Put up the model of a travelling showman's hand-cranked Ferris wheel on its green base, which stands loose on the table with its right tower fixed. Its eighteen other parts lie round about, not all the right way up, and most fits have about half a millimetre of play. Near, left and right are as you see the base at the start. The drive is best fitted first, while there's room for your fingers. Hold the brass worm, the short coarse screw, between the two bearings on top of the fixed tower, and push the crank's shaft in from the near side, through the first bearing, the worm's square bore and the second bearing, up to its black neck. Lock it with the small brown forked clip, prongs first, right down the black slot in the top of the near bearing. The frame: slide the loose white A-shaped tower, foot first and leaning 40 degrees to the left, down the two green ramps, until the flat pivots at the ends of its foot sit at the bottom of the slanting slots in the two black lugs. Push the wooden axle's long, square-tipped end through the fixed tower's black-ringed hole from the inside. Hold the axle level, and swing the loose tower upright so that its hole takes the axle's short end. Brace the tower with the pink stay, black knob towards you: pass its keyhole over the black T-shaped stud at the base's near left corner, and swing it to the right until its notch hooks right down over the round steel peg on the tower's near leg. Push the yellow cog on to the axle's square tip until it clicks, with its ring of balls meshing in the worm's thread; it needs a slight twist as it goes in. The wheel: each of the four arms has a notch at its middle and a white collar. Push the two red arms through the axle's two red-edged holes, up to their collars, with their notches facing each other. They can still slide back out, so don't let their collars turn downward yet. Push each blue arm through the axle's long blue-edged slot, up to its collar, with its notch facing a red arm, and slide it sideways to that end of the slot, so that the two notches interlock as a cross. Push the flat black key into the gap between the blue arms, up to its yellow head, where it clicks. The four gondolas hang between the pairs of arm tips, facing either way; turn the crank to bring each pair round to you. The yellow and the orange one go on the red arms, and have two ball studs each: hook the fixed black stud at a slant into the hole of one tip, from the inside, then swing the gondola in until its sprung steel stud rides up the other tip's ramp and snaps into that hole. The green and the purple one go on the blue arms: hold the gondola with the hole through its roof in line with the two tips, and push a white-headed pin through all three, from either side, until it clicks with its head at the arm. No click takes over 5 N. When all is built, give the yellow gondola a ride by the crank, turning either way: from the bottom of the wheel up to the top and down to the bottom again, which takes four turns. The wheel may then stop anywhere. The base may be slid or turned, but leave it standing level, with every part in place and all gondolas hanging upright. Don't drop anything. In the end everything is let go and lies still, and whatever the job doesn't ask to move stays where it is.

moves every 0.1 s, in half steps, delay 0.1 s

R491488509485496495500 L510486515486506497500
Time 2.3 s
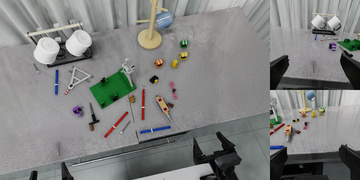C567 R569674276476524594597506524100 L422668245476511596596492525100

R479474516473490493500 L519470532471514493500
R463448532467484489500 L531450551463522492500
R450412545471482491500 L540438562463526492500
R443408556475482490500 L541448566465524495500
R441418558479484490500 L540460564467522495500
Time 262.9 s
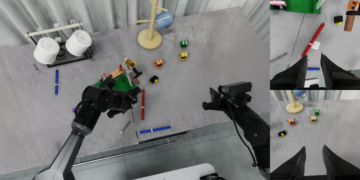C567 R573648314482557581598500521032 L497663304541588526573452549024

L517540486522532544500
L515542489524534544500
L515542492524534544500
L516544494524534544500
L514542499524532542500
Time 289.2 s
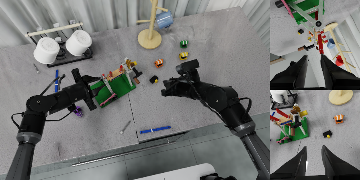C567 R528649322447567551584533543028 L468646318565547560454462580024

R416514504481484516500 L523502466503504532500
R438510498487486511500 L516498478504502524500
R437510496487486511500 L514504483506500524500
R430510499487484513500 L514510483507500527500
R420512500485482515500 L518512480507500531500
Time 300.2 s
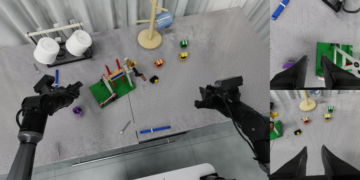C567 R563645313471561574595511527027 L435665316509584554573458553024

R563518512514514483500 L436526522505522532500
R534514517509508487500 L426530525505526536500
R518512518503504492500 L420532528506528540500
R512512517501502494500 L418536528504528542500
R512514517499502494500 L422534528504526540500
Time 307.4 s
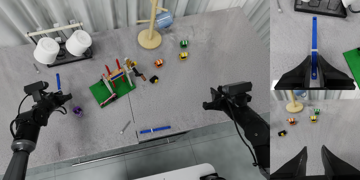C567 R573648314482557580598501521027 L418671316496573568595481526009

L568468457523488472491
L566468459523488470491
L561472464521488472491
L561474466523488470491
L565476468523490468491
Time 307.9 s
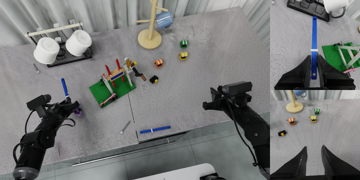C567 R573648314482557580598501521027 L431663306503563578587460529009

L554482475520492474491
L558482478519492468491
L562480478521494464491
L549488485517496472491
L553488489517496468491
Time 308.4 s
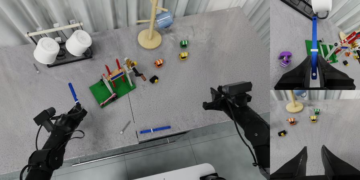C567 R573648314482557580598501521027 L445657298511550586575439526009

L563486488516496462491
L546492494511496471491
L548492497511496467491
L556492501510498463491
L571494503510498455491
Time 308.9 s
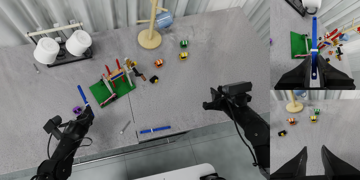C567 R573648314482557580598501521027 L457654295520540590559422521009

L577494507509500451491
L580498516507500451491
L583506524505500451491
L582514534502498454491
L582514540500496456491
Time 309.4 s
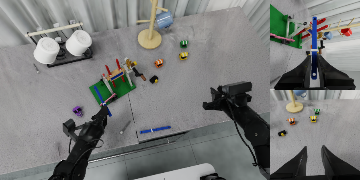C567 R573648314482557580598501521027 L474651295532527591529406518009

L558508537501494468491
L554508543503492468491
L557510551503490468491
L557510549503492470491
L549510548503492474491
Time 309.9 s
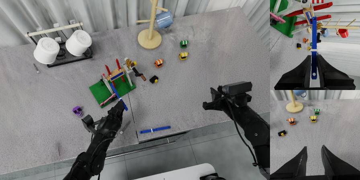C567 R573648314482557580598501521027 L488654301535522591505402521009

L538510544506492477491
L532508541506492479491
L528506536506492483491
L521502530507494487491
L512498521507494491491
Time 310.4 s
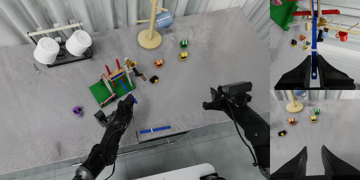C567 R573648314482557580598501521027 L495657308534518592490403523009

L504496518508496495491
L498496520508496497491
L496496522508498497491
L494498525508498499491
L492498525510498501491
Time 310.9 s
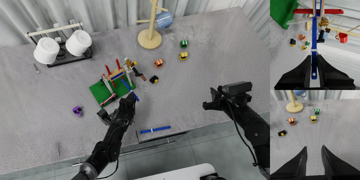C567 R573648314482557580598501521027 L497658311534517593486404523009

L494496521510498501491
L495494515508498501491
L497490512510498501491
L497490510510498501491
L497492510508498501491
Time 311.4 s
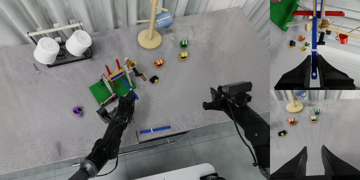C567 R573648314482557580598501521027 L496659313534517593486404523009

L497490510508498501491
L497492508508498501491
L498494504506498501491
L498496502
hold
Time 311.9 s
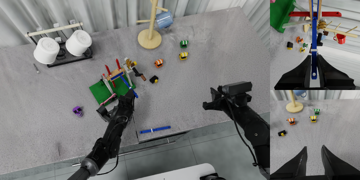C567 R573648314482557580598501521027 L496658314533514593486403519009

hold
hold
L496502504
L493502509500498500491
L493502509
L495500507
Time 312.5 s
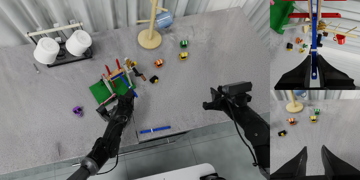C567 R573648314482557580598501521027 L495658315532514594486403519009

hold
hold
hold
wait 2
L500498500498500498491
L498500502
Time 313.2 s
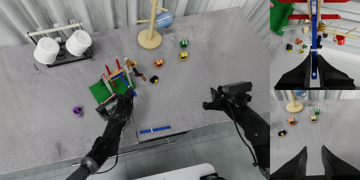C567 R573648314482557580598501521027 L495658315532513594486403519009

L497502506
L495504507
L495508509
L495510509
L493512509
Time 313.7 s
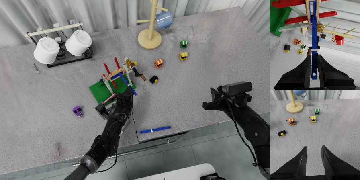C567 R573648314482557580598501521027 L494657316532512594485403518009

L491512509
L491512507
L491512507
L488512505
L488510505
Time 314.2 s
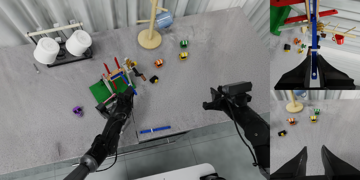C567 R573648314482557580598501521027 L495657317533512594486403518009

L489510507
L490510505
L490510505
L490510505
L496504500498498500491
L502498496500500500491
L505496493
L507494489
L507494489
L507494489
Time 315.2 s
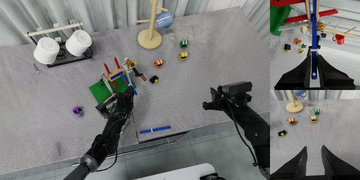C567 R573648314482557580598501521027 L495657317533513594486403518009

L507494491
L507492491
L507492491
L507492491
L505492491
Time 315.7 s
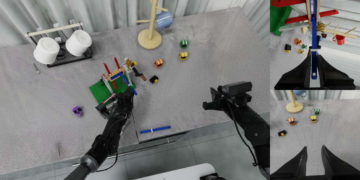C567 R573648314482557580598501521027 L495657317532513594486403519009

L505492493
L505492493
L505494493
L504496496
hold
